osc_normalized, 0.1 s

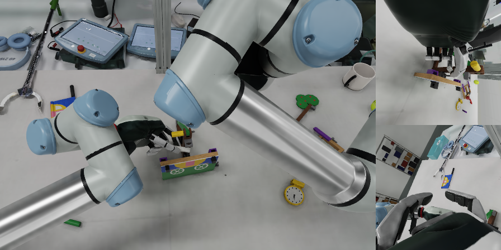R 659 -85 369, 37 87 -33, 46 -48 -74, 24, tips 24 110 202, 29 146 205, 11 102 144, -14 105 142, -31 108 141. L 515 -34 136, -43 -85 -31, 72 -11 -69, 13, tips -28 104 208, -30 132 208, -15 98 148, 10 103 143, 26 109 141. Camera 189 -13 804, 52 -6 -85, -5 -100 4

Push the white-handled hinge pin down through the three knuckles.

[0.000, 0.000, 0.000, 0.000, 0.000, 0.000, 0.36, 0.000, 0.000, 0.000, 0.000, 0.000, 0.000, 0.000, 0.000, 0.000, 0.000, 0.000, 0.000, 0.000, 0.000, 0.000, -0.001, -0.002, -0.010, 0.000, 0.000, 0.000, 1.00, 0.000, 0.000, 0.000, 0.000, 0.000, 0.000, 0.000, 0.000, 0.000, 0.000, 0.000, 0.000, 0.000, 0.000, 0.000]
